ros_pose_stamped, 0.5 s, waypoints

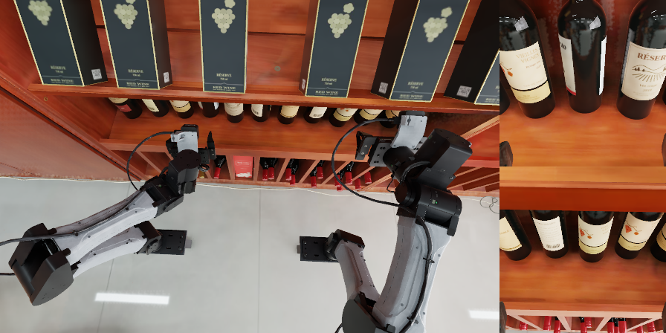R 277 -338 305, 84 3 -55, 3 -100 -1, 98. L 313 162 190, 95 3 -30, 3 -100 0, 89. Camera -10 -14 837, 33 0 -94, 5 -100 1
right_pose: {position: {x: 0.2773, y: -0.3384, z: 0.3048}, orientation: {x: -0.879, y: -0.011, z: -0.476, w: 0.012}}
right_gripper: {position: 0.0982}
left_pose: {position: {x: 0.3128, y: 0.1615, z: 0.1899}, orientation: {x: -0.806, y: -0.011, z: -0.592, w: 0.008}}
left_gripper: {position: 0.0890}

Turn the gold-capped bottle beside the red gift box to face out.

left_pose: {position: {x: 0.3950, y: -0.0100, z: 0.1610}, orientation: {x: -0.721, y: -0.059, z: -0.688, w: 0.056}}
left_gripper: {position: 0.0882}
